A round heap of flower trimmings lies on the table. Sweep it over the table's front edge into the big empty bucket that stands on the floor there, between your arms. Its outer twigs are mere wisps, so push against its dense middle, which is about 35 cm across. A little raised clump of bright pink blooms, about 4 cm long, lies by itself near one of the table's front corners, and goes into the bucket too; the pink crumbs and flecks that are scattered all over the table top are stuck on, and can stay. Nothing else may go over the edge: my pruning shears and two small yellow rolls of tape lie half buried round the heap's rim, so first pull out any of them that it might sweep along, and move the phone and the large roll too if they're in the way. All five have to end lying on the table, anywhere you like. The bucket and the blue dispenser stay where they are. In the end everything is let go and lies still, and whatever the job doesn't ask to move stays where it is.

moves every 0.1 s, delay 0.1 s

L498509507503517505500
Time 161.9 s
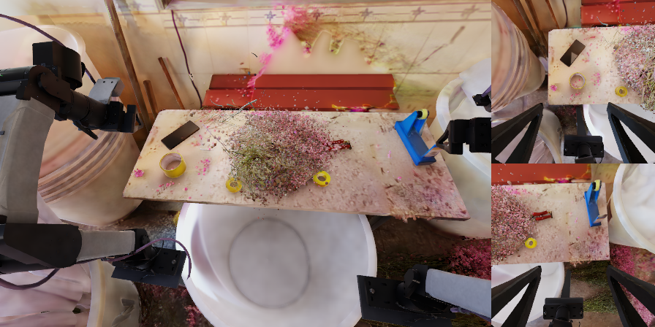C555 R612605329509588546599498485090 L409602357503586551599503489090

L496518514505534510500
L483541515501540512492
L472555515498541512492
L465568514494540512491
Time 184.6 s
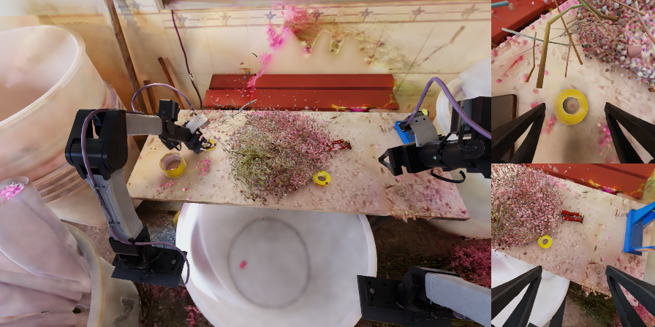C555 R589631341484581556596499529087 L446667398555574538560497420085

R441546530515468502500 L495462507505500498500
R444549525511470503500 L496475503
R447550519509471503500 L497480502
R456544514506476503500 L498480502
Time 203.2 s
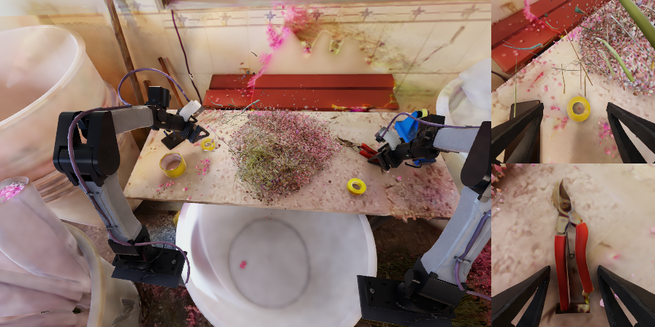C555 R609680376461581543576503565065 L444656402557570543561500420089

R488435532514502510500 L524506545504499495500
R473439553517501511508 L527505548505500495500
R458449566518499512508 L527504548504499494500
R440466572515495514510 L526504549504499494500
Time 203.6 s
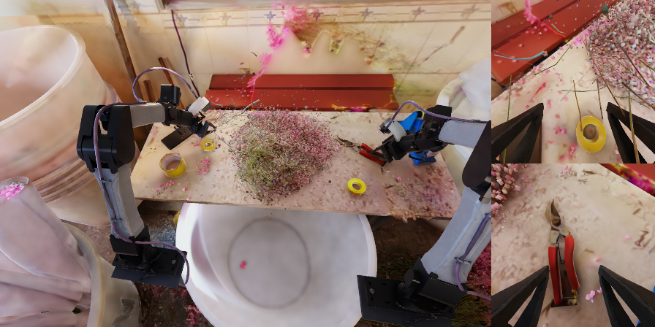C555 R610671382463579548580501560070 L450661414559568544561499421089

R431485573512493516506 L526505547503499494500
R433498569509493517509 L527506546503500494500
R438499565509494516507 L528507544502500494500
R446490559510494514508 L527506541503501495500
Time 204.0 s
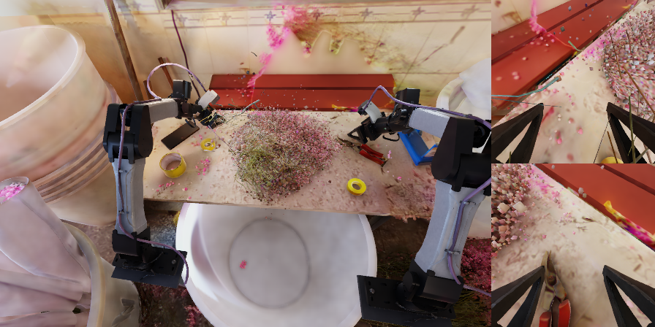C555 R594671404457573553578501563081 L458665430561564547561499421089

R451483554512493513500 L525506537502501495500
R460480541511493511500 L519503528502501496500
R466481529510493510500 L515501521502501496500
R473485514507493510500 L510500509501501497500
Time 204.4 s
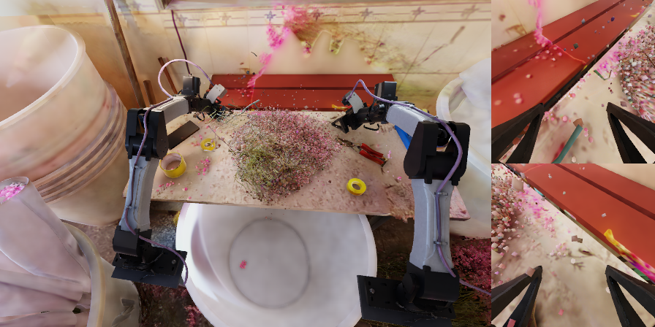C555 R584672421454567558577498563087 L464667442563559550561502421089

R477487507505493509500 L507498504
R479487504505493509500 L506498500
R479486504505493508500 L506498500
R479485503505492508500 L507498500
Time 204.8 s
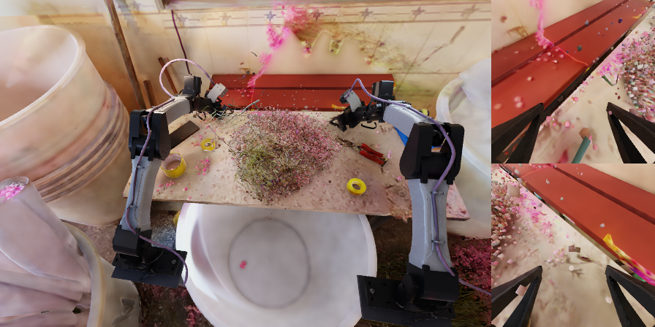C555 R583672423453566559578499563087 L464668444563558551562502421089

R479485503505492508500 L506497500
R480486502505493508500 L506498500
R483490501504494507500 L504499499
R488493500502495505500 L502500499
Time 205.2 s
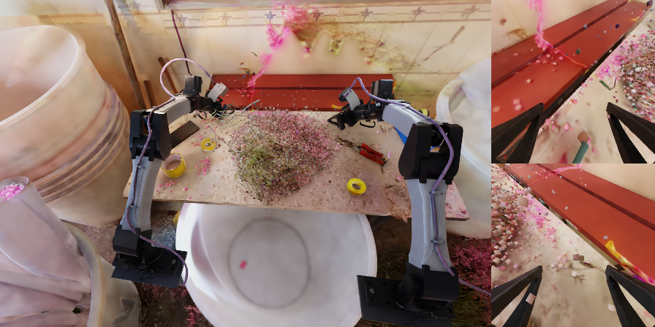C555 R580670424449563559576500565087 L466667444564557550561501421089

R494497499501497503500
R498499499
hold
R502501499
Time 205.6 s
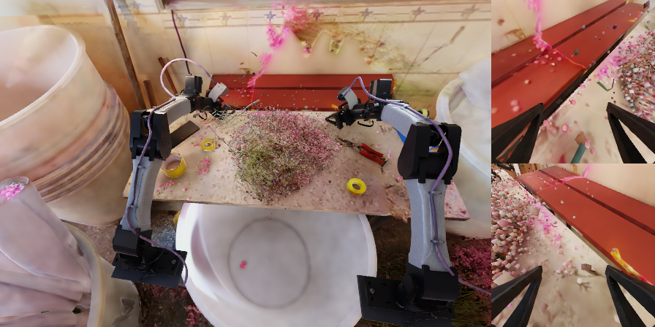C555 R577668424445560558573501568087 L466667444565557550561500420089

R502501499
R502501500
R502502499
R502501500
R502501500
R502501500
R501501499
R493504501 L507501504500498499500
R486506502500499500500 L515502508501497498500
R472510503500497500500 L530508508502498498500
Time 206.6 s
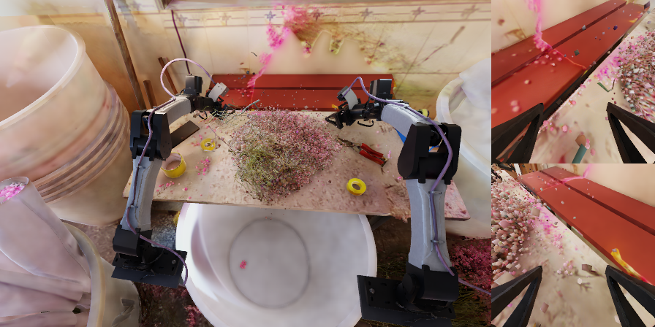C555 R577668424445560558573501568087 L467667445565557550561500421089

R460515504500495499500 L542513506502499498500
R455514505502494499500 L546512503505501498500
R457508506504494499500 L544509502507502498500
R470500500506495499500 L528502498507503499500
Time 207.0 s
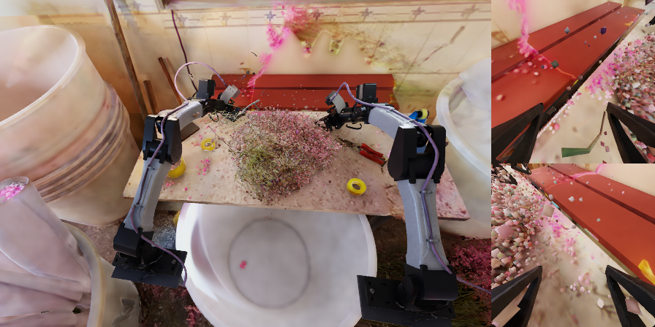C555 R565674423441560554568503573087 L480672444569555548558498419089

R482494496506496498500 L515495496508504499500
R490496483504497498500 L504494486506506500500
R490491472502496497500 L495497475503508502500
R487479466503495496500 L494497461500511504500
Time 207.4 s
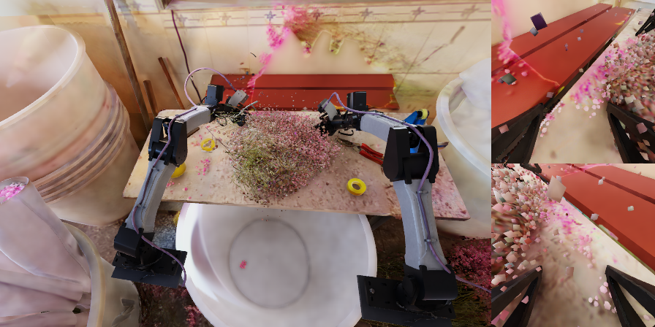C555 R560680419440561552566503575087 L487675441571553546554500416089

R485477463502494495500 L495494454500513505500
R484477462504494495500 L498486451501515505500
R485477461504495495500 L499487447499516506500
R486477458504497494500 L501484451501514505500
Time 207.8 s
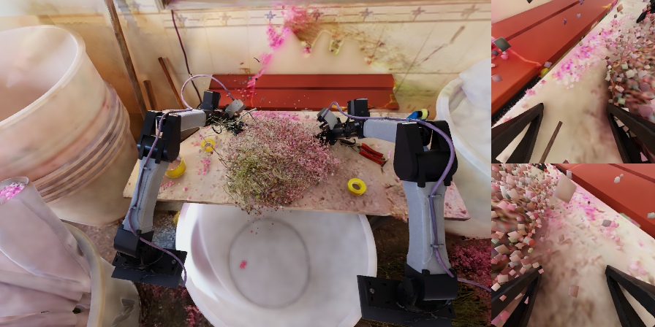C555 R558680405440565546564504577087 L483678428572558538547500412089

R487478457504498494500 L501481455502511505500
R487479457504498494500 L501482451501508505500
R488480457504499495500 L500483447500506506500
R489480458504499495500 L498485443500504507500
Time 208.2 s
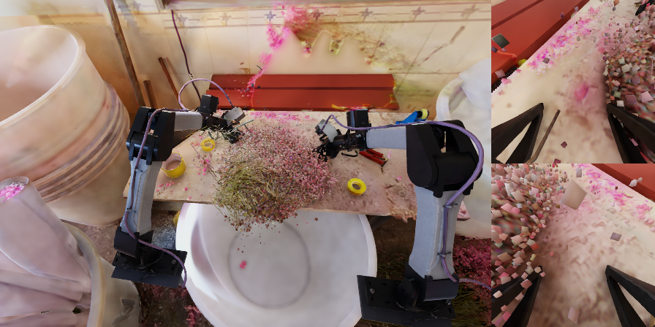C555 R555680388442570542563505578087 L481678414571563530539500408089

R490481458503500495500 L497487443500503507500
R491481459503500495500 L496489444500502508500
R491482458503501495500 L494490446500501508500
R492485455501501495500 L493491445500501508500
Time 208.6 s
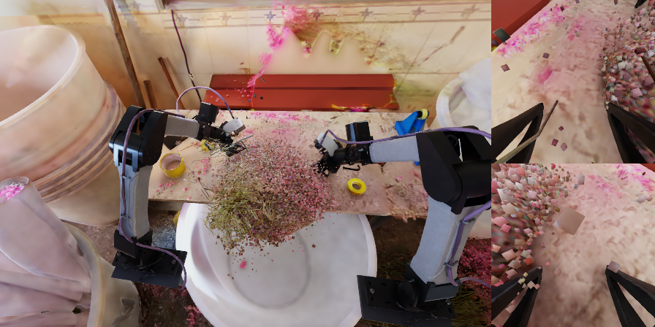C555 R552679371445574539562504579087 L480676397567569526537499407089

R492487453499501495500 L491493442498501508500
R491482458500501496500 L493488446499501506500
R490477462502500498500 L495483451500501505500
R491475469503500499500 L496482458500501503500
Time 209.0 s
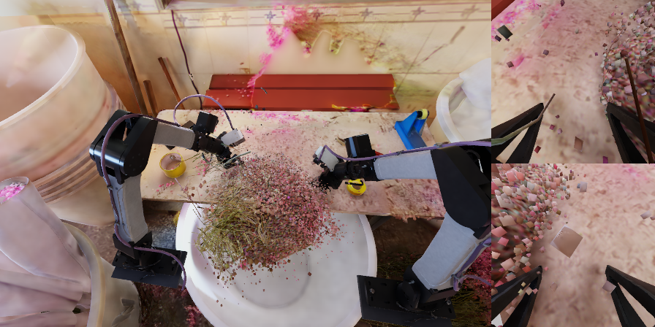C555 R549677355448577536561504579087 L478674380563574524535500406089

R493477474504499500500 L496484462
R496484484 L494493472
R498490492 L494499481498500502500
R500493498 L494498492
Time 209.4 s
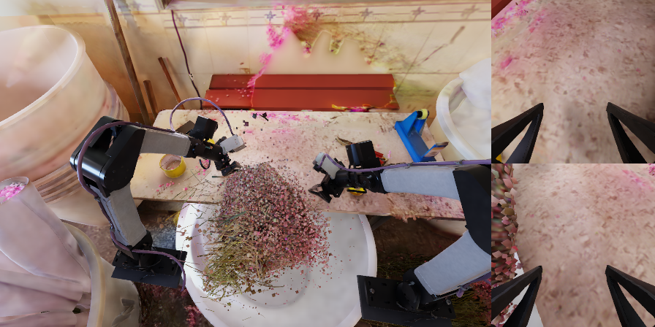C555 R547673347447576537559502580087 L479671371563575522533500406089

R500493500 L495495496
R500493500 L495495496
R500493500 L495495496
R500493500 L495495497
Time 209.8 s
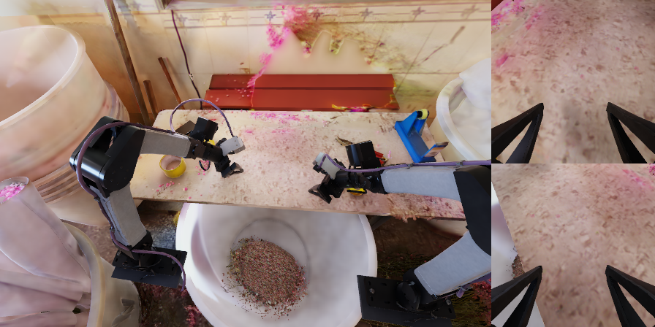C555 R547672347448576537560502580087 L478671370563575521533499406089

R500495500 L496496499
R501498500 L498498500
R500500499
hold
